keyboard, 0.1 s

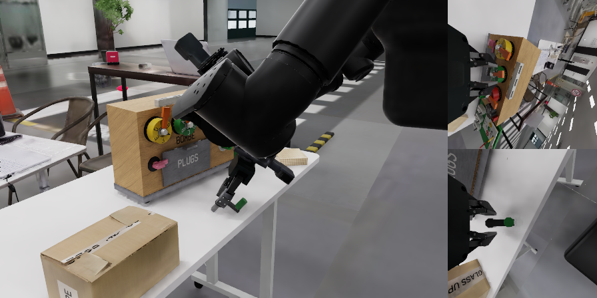R -4 457 897, -51 86 1, -3 -1 -100, 40. L -84 212 957, -48 51 72, 60 -41 69, 34. Camera 500, 0 33 94, 100 0 0

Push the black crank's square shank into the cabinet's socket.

R> x1
